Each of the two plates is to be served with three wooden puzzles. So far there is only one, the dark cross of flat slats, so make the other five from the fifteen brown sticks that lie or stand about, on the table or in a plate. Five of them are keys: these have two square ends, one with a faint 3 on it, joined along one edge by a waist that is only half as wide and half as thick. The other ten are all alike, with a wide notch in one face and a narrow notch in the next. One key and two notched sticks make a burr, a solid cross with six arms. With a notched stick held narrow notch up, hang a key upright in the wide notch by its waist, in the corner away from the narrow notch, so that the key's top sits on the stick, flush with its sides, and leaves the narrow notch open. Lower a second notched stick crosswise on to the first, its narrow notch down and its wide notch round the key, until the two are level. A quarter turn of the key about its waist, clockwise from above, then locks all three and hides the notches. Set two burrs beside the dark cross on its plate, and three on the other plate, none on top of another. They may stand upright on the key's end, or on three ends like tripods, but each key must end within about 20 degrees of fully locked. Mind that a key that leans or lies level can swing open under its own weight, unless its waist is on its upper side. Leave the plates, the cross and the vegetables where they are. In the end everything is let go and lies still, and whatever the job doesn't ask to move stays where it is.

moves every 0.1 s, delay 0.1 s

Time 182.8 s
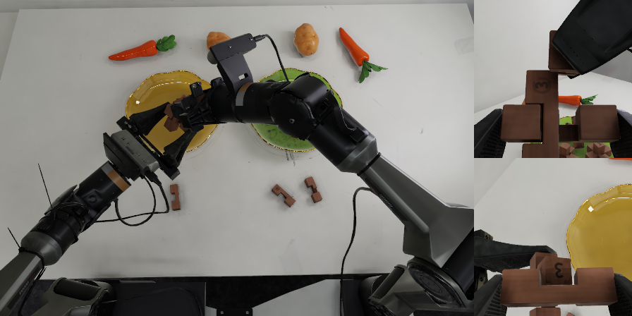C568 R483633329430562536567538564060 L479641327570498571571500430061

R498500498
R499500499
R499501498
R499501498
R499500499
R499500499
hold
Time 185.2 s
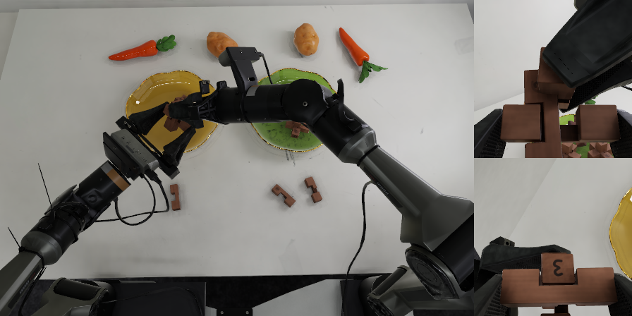C568 R480638330416548524553565554060 L479642327570499572572500430061

R498504496499503506490 L502498498
R499504496500503504490 L502498498
R502503495 L501498498
R504503494499501500490 L501499499
R504504491498499498490
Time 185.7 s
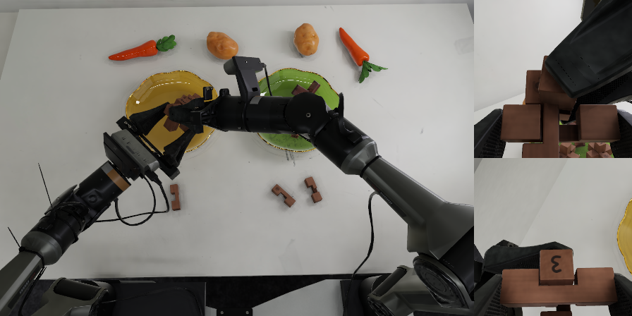C568 R480638329414542528551569551061 L479642327570498571571500430061

R504506488497498497490
R501504491498494496490
R497501495498490495490 L497501502
R493499496497487495490 L497501502
R491499497496487495490 L497502502
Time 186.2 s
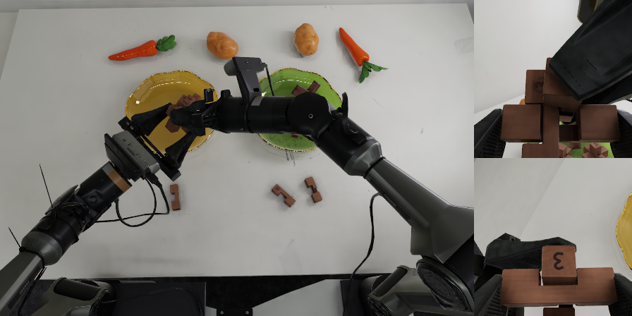C568 R481638327414545524551568553061 L480641326571497570570501429061

R494500495496490496490 L499502501
R498501494496493497490 L499502501
R500507493496495498490 L499502501
R500512492495496498490 L499502501
R496511493496497500490 L500502501
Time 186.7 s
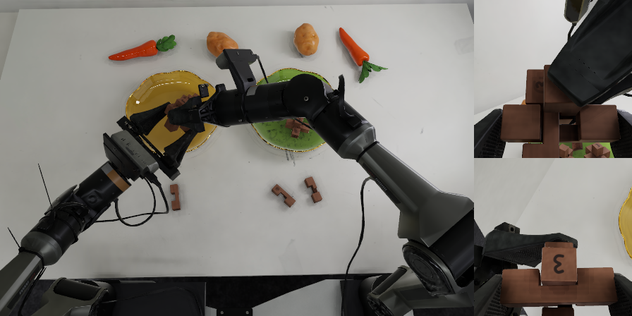C568 R480638327415550516550567556061 L480641326571497570570500429061

R493510494497497501490 L500502501
R492510496498499501490
R493510498499501501490
R494510498498502500490
R496509499497501499490
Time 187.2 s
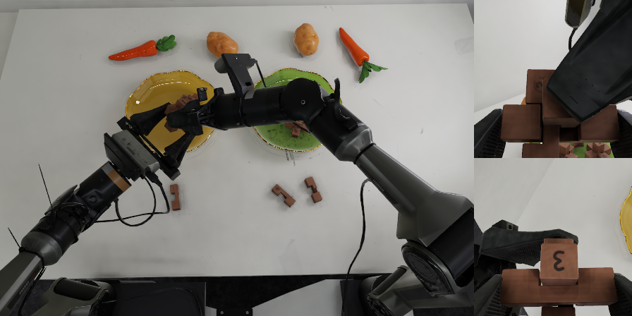C568 R479640327415550516550567555061 L480642327571498571571501429061

R497506499497501499490
R498505500
R498505500
R499504500
R499504501
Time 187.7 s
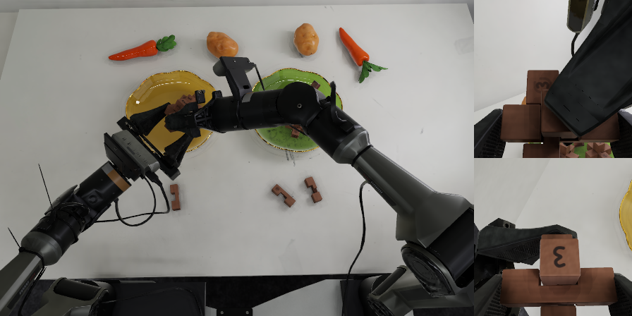C568 R478642326415551516551568553061 L479642327570498571571500430061

R499503501
R499503500
R499503500
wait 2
R500499501
R500497502
R500497501500499500527
R501497500500499500527
R502497499501499500518
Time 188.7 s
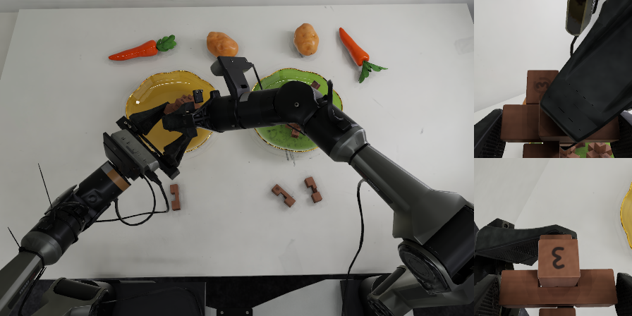C568 R478642326415551516551568552084 L479641327570498571571500430061

R502497499
R502497500
R502497500
R502497500
R506494499
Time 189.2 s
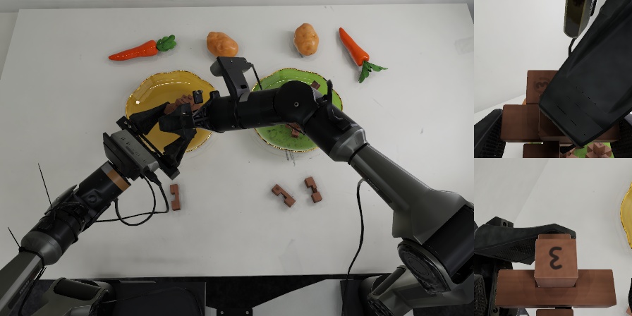C568 R478642326415551515551568553086 L479641327570497571571500430061

R511492498
R518487496
R524483494
R532484494500501500484
R539486496499502499484
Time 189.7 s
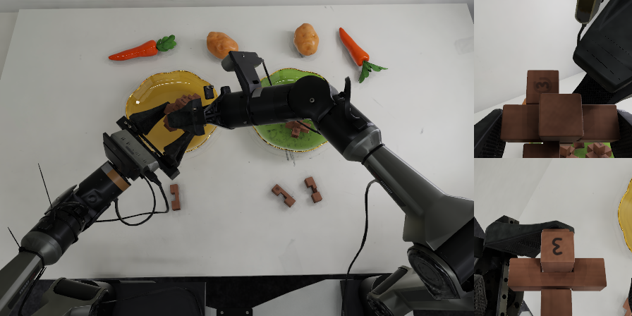C568 R483638326415550516550568553083 L479641327570497571571500430061

R549506511495508497476 L503503502499501500490
R555524525491513495483 L507504505498501499490
R559540534489517495476 L515509509496503499490
R559546536488518495483 L521512512495504498490
R561546534488519496491 L528517515494505497490
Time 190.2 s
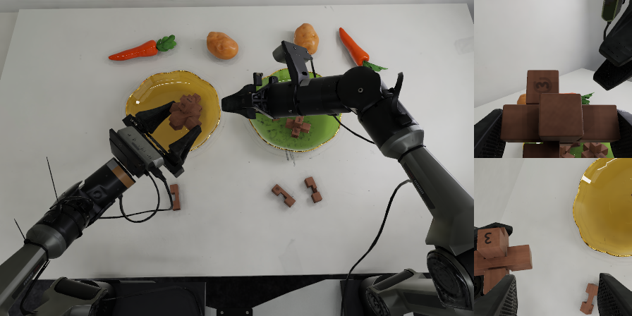C568 R505642335420555524560570539044 L482643329572500570570498428061

R562544533489520498500 L534519517493506497490
R565544531489522499500 L537520518493506496490
R567542530490523500500 L538520518492507496490
R548540527493520500500 L538521517492507496490
R529539525495515500500 L539521517492507495490
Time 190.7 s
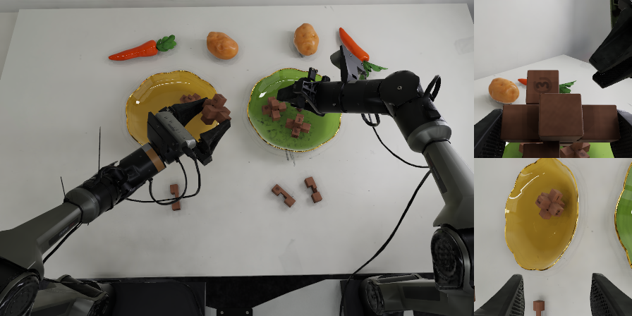C568 R531659348431562537570571509039 L496653336578506563563488423061

R512527516497509500500 L539521516491507495490
R505516508498505500500 L539520516491508494490
R502508503 L539520516491508494490
R502505501 L540520515491509495490
R501505501 L540521514491509495490
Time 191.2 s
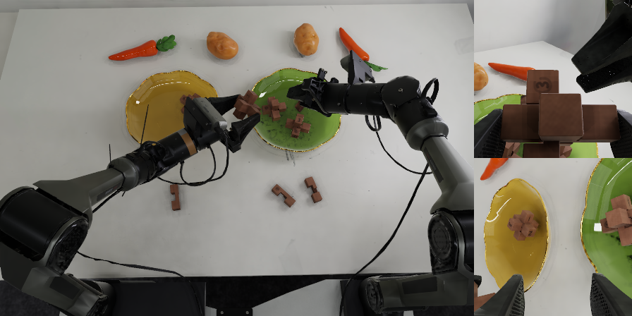C568 R536666353435564542570571501039 L512664345583509554555475420061

R501505501 L540521513490510495490
R501505500 L535519510491509495490
R501504500 L531517507492508496490
L523512503494506496490
L518508501496505497490
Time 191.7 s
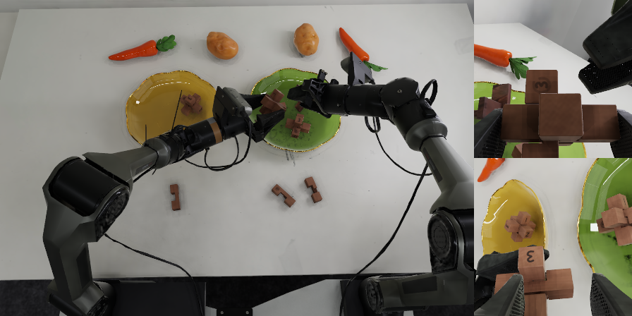C568 R536667353436564542570571499039 L526673351589511544545463419061

L511503499498503498490
L506500498499502498490
L503498497
L502497497
L502497497
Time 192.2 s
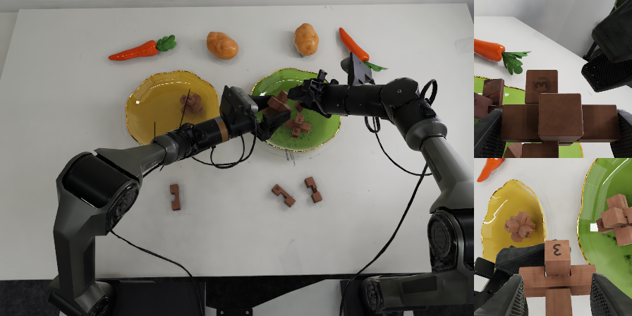C568 R536667353436564542570571499039 L529676352590511542543460419061

L502497497
L502498497
L501498498
hold
hold
hold
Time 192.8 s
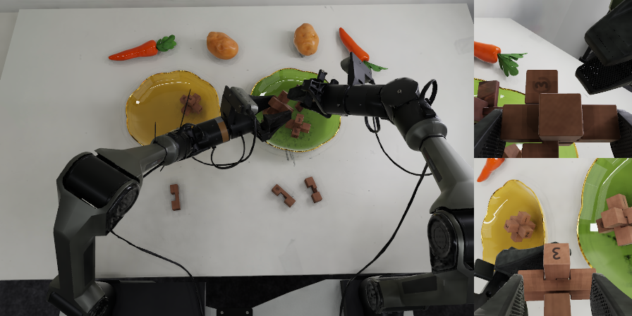C568 R536668353436564542570571499039 L530675351591510541541459419061

R493503504
R487507508501499500500
R483508512502499500500
R481506514504499500500
R485501513504500500500
R489498510504500500500
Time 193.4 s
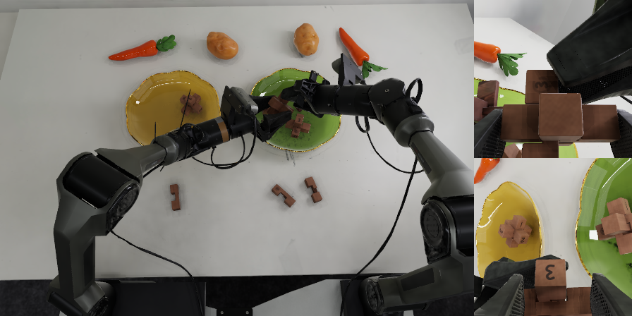C568 R533672356436564542570571499039 L530675351591510541541459419061

R492496507
R494495504
R495494503502499500470
R496494502502499500470
R496494502502499500483
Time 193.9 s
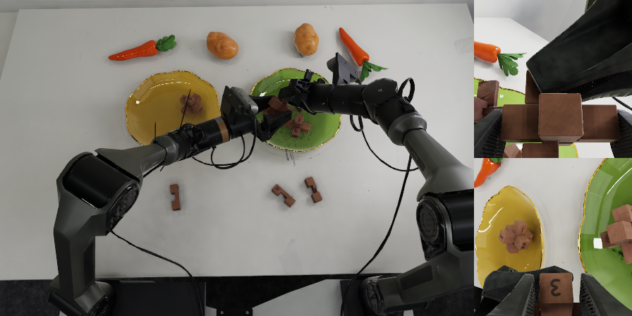C568 R531673357436564544571571499022 L530675351591510541541459419061

R496495502501499500492
R496495502501499500492
R498496502501499500492
R501499500498502499490 L501501499503498503490
R503503498496504498490 L501501499505495505490
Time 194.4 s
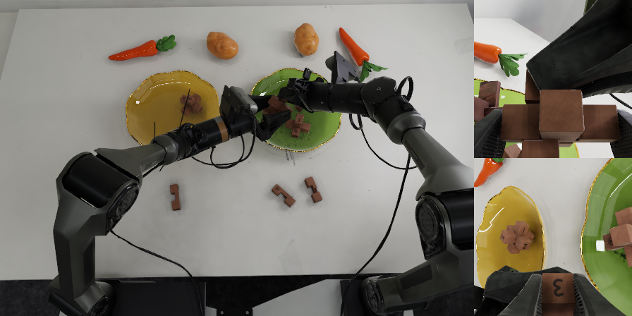C568 R530672358436564544571570501018 L530675351590509542542459419061

R503503498493506496490 L501502499510490511490
R504502498492508493490 L501502500514485515490
R503500499492509492490 L501501501517483517490
R503499499492510491490 L501500500518482518490
R503499499492510492490 L500499500518482518490
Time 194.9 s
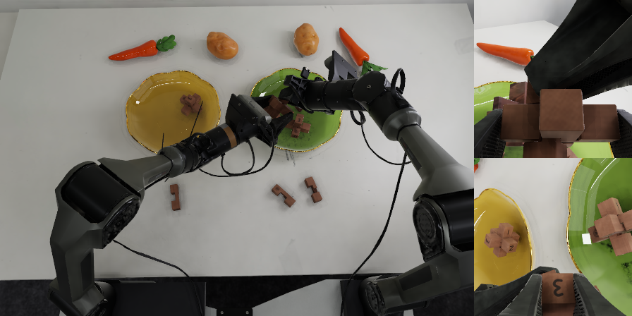C568 R531674357445573541576564488017 L530676352580516558560480422061

R502498499492510492490 L499498500518482518490
R502498498491510492490 L500499499518483518490
R502500498491510492490 L500500499518483518490
R502501498490510492490 L500501499517482518490
R503502499491510492490 L501501500517482518490
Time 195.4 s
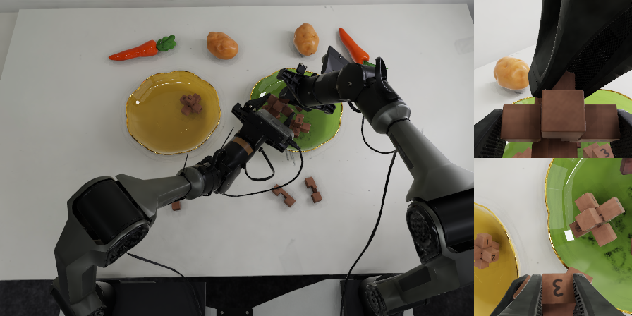C568 R531673357461584538580551469017 L528676353556516581579519442061

R503503499492509492490 L501502499515485516490
R503503499493507493490 L502503499512488514490
R502503500495505496490 L502502499507493509490
R502503500498503498490 L503502498503497505490
R502502500 L504502498
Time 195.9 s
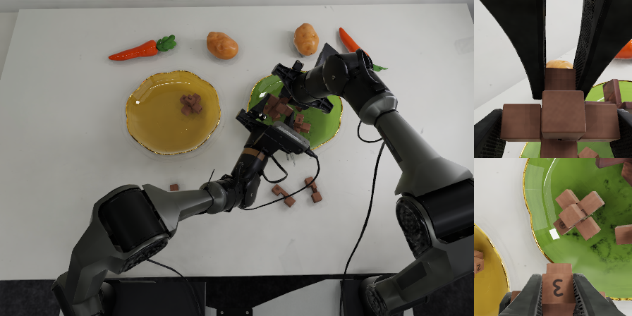C568 R531673357470589534581543459017 L528676353541511591582539459061

R502502500 L504502498
R502502500 L504502498
R502502500 L504502498
R501502500 L504502498
L504502499
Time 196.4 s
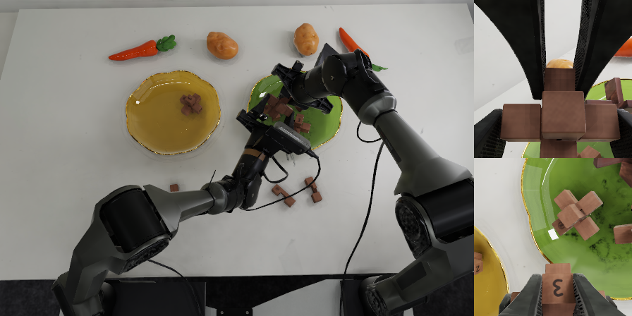C568 R532673357471589534581542459017 L528676353540511591582541459061

L503501498
L502501499
L502501499
L501501499
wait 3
R500500501500500500514
R500500501500500500510
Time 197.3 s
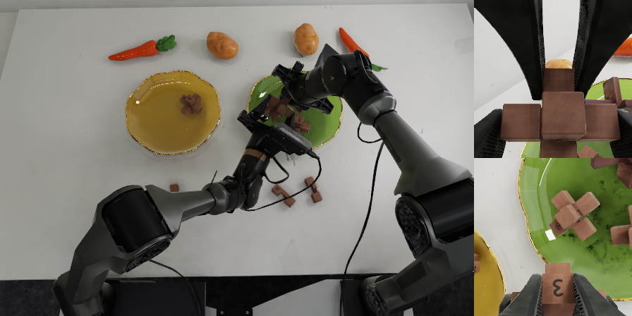C568 R532673357471590534581542459020 L529676353540511591582541459061

R500500500500500500507
L497500503
L497500502
L497500502
R502495497 L498500502
R503490495 L498500502
R505484492 L498500502
R507477489 L498500501
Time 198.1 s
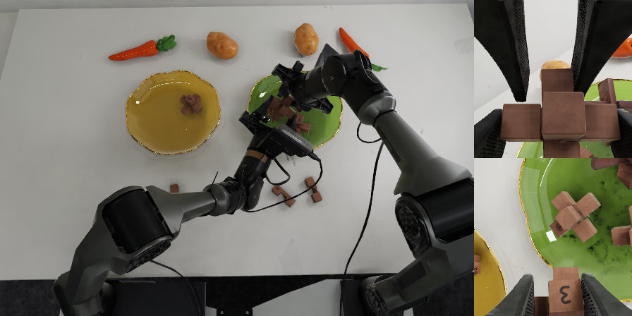C568 R532673356471590534581541458027 L529676352541511590581541458061

R507463489506495500500
R507454490512490500500
R509437488521483499508 L500496501501501498490
R510425483528478498508 L500493501501502496490
R511420480532476497508 L499487501501504494490
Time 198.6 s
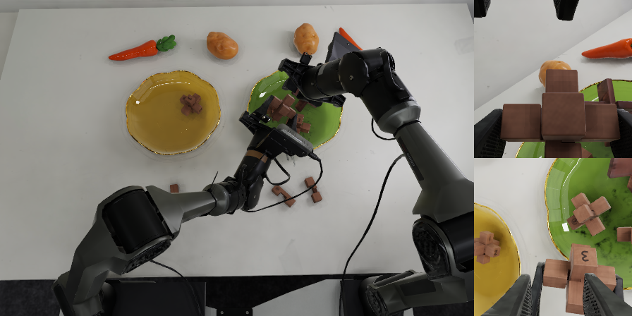C568 R533657353466584542585547475032 L530676352542511590581540458061

R511420480533476497505 L498482501501506492490
R504440490529480497500 L498476501500509489490
R497461499524484496500 L498472500500511486490
R496480503515491497500 L499471499500512485490
R500492502507496498500 L499471498499513485490
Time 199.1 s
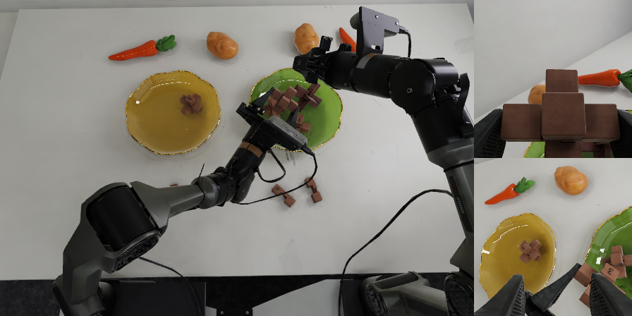C568 R534631349453564560587546520039 L530668353552504585581529449061

R502496499503499500500 L500472497499513485490
R502497498 L499472497499513485490
R503497498 L499472496500513485490
R503496498 L499470496500513484490
R503496499 L499468496500514484490
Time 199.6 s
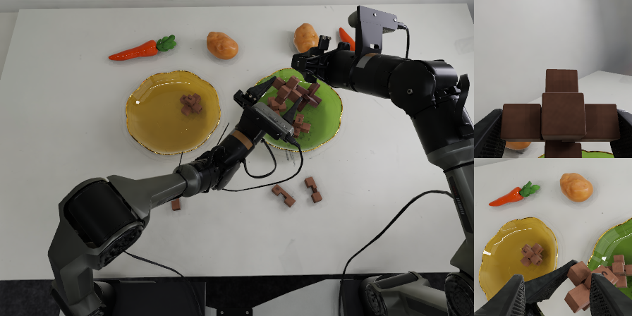C568 R534631349451563561587544523039 L530658353566494575575511435061

R502497499 L499468496500514484490
L499467496500514483490
L499464496501514482490
L499466496501513484490
L499471496501512486490
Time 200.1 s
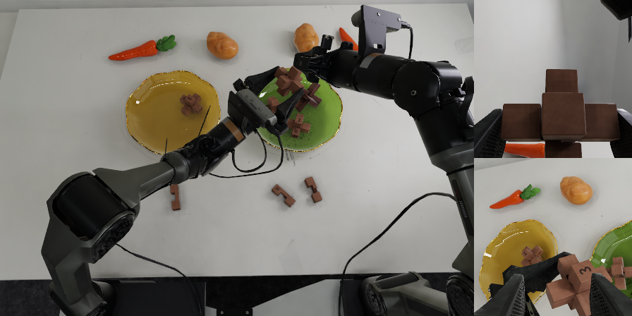C568 R534630349452562562587544524039 L530648352576481562562494422061

L499479496501509490490
L499484497501507492490
L499490498501504495490
L499494499501502497490
L499496500
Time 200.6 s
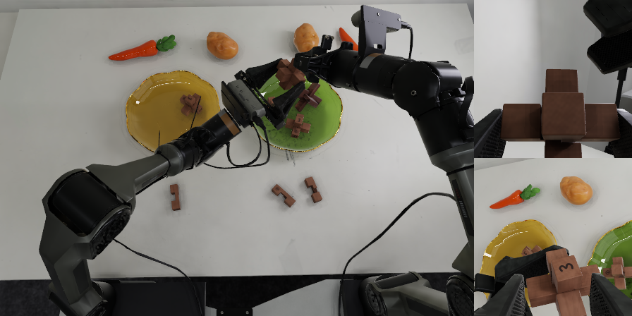C568 R535630349452562562587544524039 L531642350580473554553488416061

L499497501
L499496501
L499496501
L499497501
hold
hold
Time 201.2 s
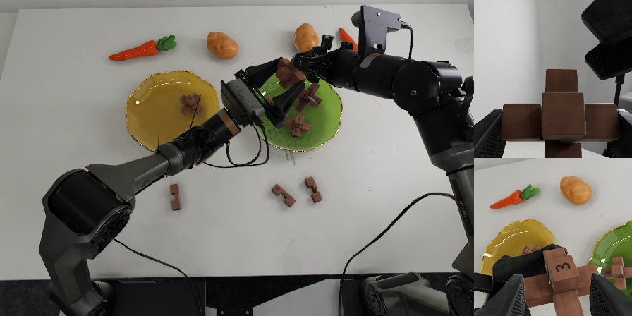C568 R535630349452562562587544524039 L530641350580471553552488416061

hold
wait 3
R498508507502495502500
R496516514504490503500
R493518517506487505500
R491519518507486506500
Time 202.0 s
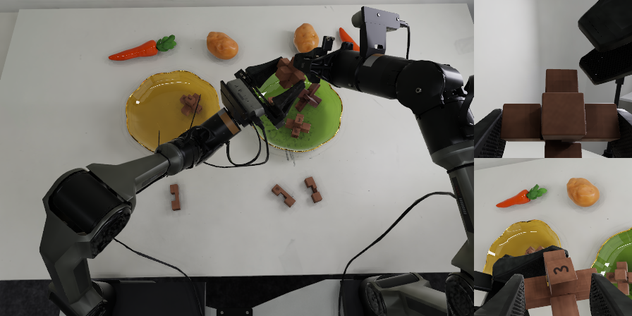C568 R534632350446559560584545531039 L530641351580471553552488415061

R492516513506488505500
R494512509504491503500
R496508506502495502500
R498506504
R498506502499499500470
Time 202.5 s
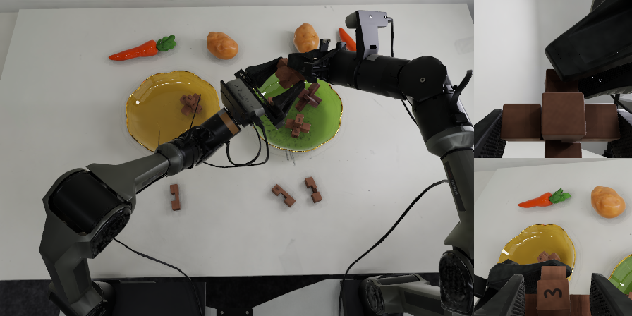C568 R532635354435551557576547545039 L530641351580471553552488415061

R499506502498499500470
R499507502498499500483
R499507502498499500492
R499506501498499500492
R499505500498500500492
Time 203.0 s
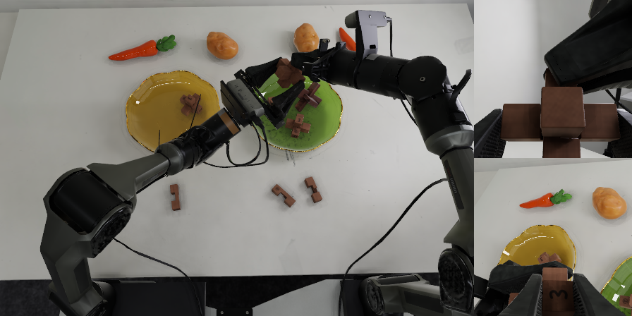C568 R532636355435550557576548545017 L530642351580471553552488416061

R499500499499501499490 L500498499
R498496497500502499490 L500497499
R498496497 L500498499
R499496498500503498490 L500498499
R500495498 L500497498
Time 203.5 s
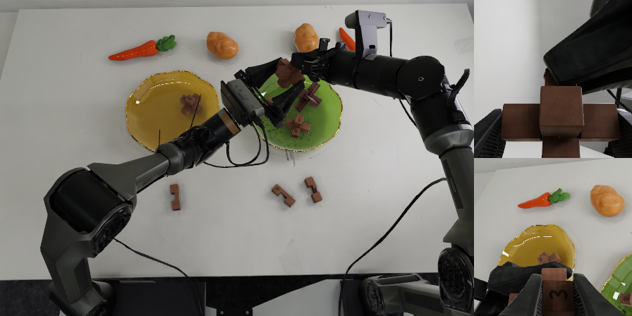C568 R532636355436551557576549542018 L530642351580472554552488416061

R499495498 L500497499
R499495498 L500497499
R499496498 L500497499
R500496498 L500498499
R500496498 L499498500
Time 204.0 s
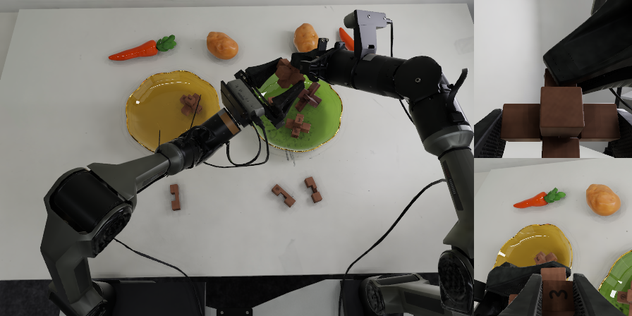C568 R532636355438552558578548541018 L530642351580472554552488416061

R499497499 L499498500
R500498500
R500498500
hold
hold
L500500500500500500527
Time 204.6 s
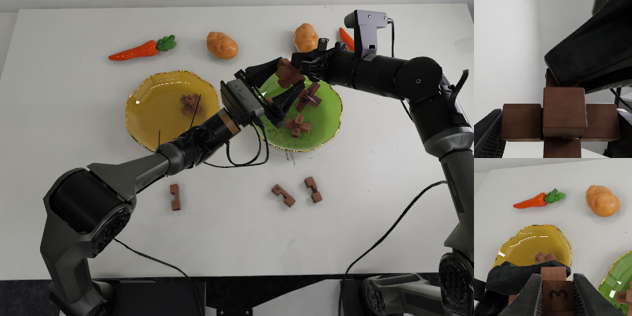C568 R532635354438552558578547541018 L530641351580471553552488416061

L500500500500500500527
L500501500500500500517
L501505501
L501506502
L501505501
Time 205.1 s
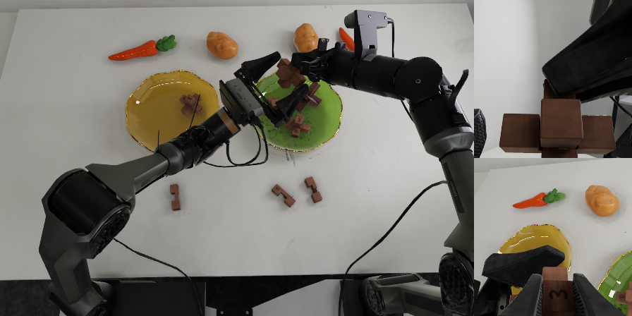C568 R532635354438552558578547541018 L530640350579470553552488415086

L501505501
R505497504 L501505501
R511495507 L501505501
R519492513 L501505501
R526492518 L501504501
R519488520501497500490 L486501506497497500500
R509484520503495499490 L472499511496495500500
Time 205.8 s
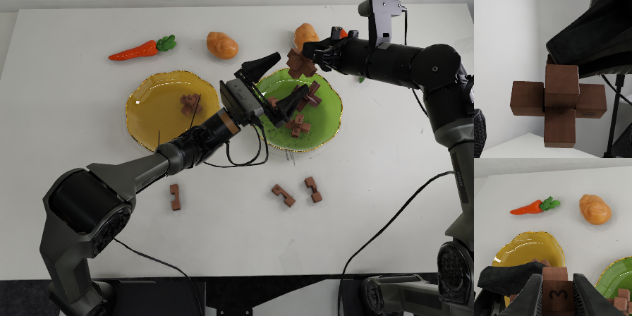C568 R538631358438552559578546542018 L530640351579470553552488416086

R479477511506492499490 L451498522495491500500
R454473503509489500490 L436496532495489500500
R438470494510488500490 L429496536496488501500
R433470490511488501490 L429498537497488503500
R437483494507492499490 L430500535498487503500
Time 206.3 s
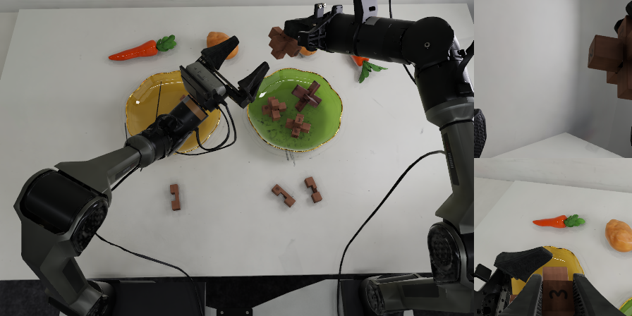C568 R524620360430545555571540557018 L508639363570473566564483425086

R441497500504496497490 L430502534498486503500
R457527514498504492490 L430502535500484502500
R472550526494510488490 L431502537501483501500
R480564534494513485490 L430502536502482501500
R483567536495514484490 L428502536502481501500
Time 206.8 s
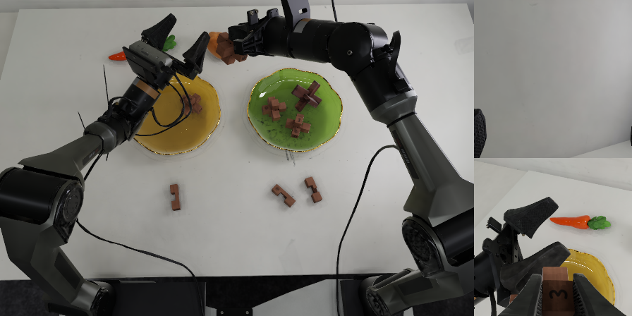C568 R503626360433551554573533559018 L478640379554474580579485441086

R479563533499513485490 L426502533503480501500
R475559529502512486490 L424502530503480500500
R467554524506510487490 L434502523503483500500
R462551521509507489490 L445501517503486500500
R454546515512503491490 L469499509502492501500
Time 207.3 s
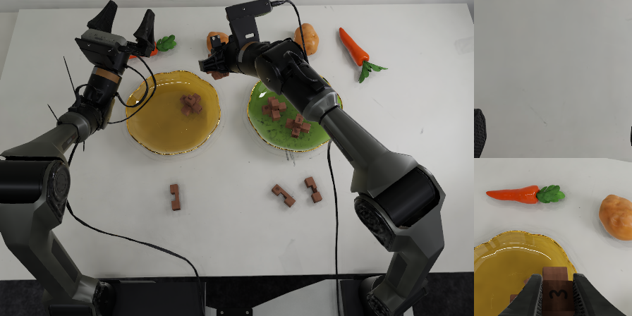C568 R493653371456565562588516545018 L448642391531472591592486464086

R449543509513500492490 L487497503502496501500
R444539501514496495490 L497497500
R440536494514493496490 L499498500
R438535487513490498490 L500498499
R438534482511489499490 L501498499
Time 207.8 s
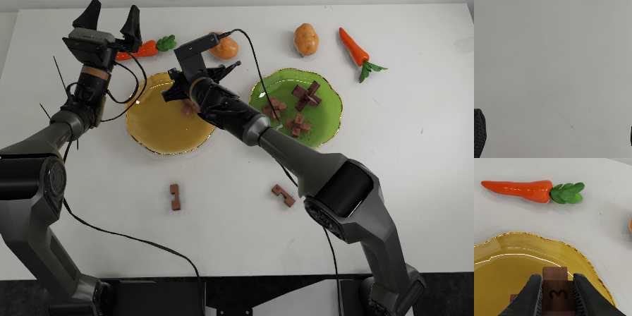C568 R471672370461559571587499549018 L441642393526472592594487470086

R443531494508490503490 L501498499
R447529509506492506490 L500498499
R466532515504495506490
R485537515502499504490
R496533509
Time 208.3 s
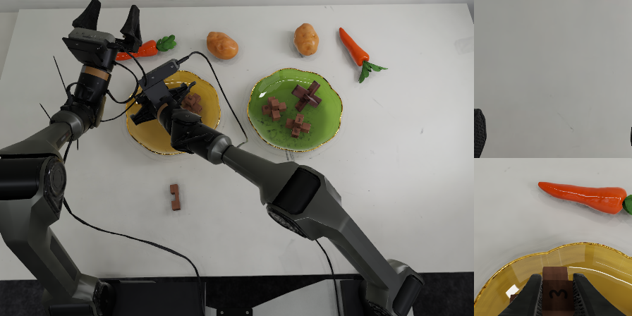C568 R450687368450550571581497559018 L441641393526471592594488470086

R500525507500500501490
R501512505
R502506504
R503504504
R504504504
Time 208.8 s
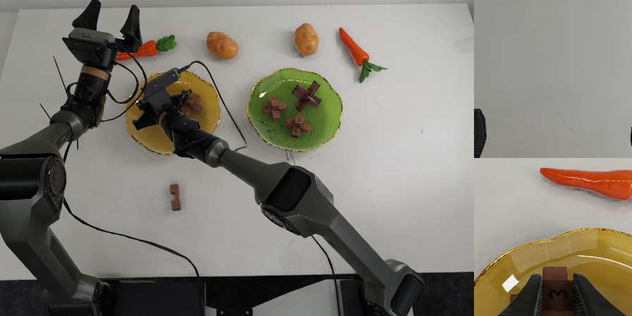C568 R448694369449549571581499559018 L441641393526471592594488470086

R504504504
R504505504
R504505503
R502504502
R501504500
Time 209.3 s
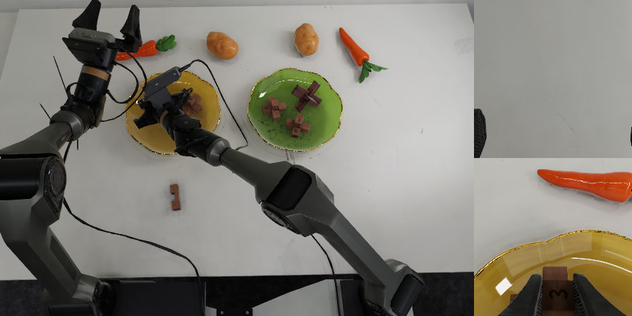C568 R449694370449549571581499559018 L441641393526471592594488470086

R500502500
R500501499
hold
hold
hold
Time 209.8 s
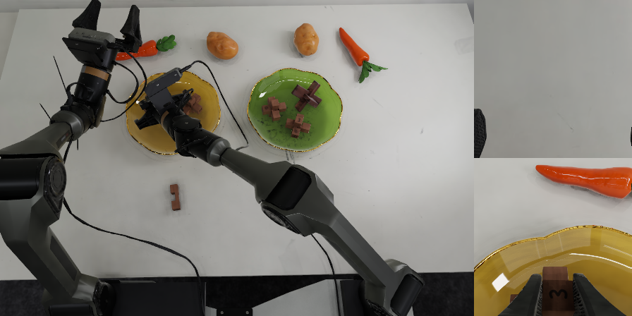C568 R450695370450550571581499559018 L441641393526471592594488470086

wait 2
R500501500
R500504500
R499507500
R499509500
R500510500
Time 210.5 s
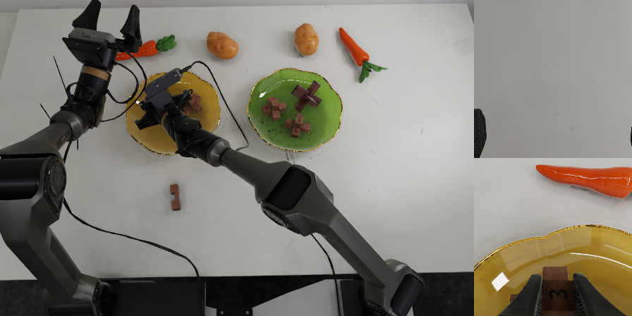C568 R449696370449549571581498559018 L441641393526471592594488470086

R500510500
R500510500
R500513500
R501515500
R500500500500500500490
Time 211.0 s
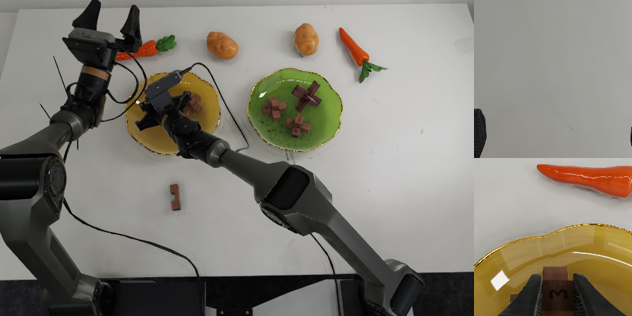C568 R449697371448548571581499559017 L441641393526471592594488470086

hold
hold
R501502500
R501502500
R501502500500501500525
